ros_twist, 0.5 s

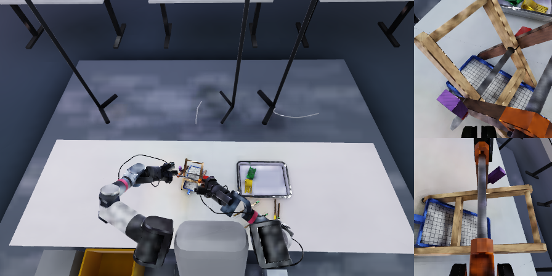R 339 50 178, 60 62 -51, 74 -19 65, 22. L 411 220 150, 29 -77 -57, -94 -35 -1, 0. Camera -103 4 1400, 53 2 -85, 2 -100 -1

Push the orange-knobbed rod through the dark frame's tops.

right_twist: {linear: {x: 0.005, y: -0.002, z: 0.001}, angular: {x: 0.04, y: 0.17, z: 0.01}}
right_gripper: {position: 0.000}
left_twist: {linear: {x: 0.003, y: 0.003, z: 0.000}, angular: {x: 0.00, y: 0.00, z: 0.00}}
left_gripper: {position: 0.000}
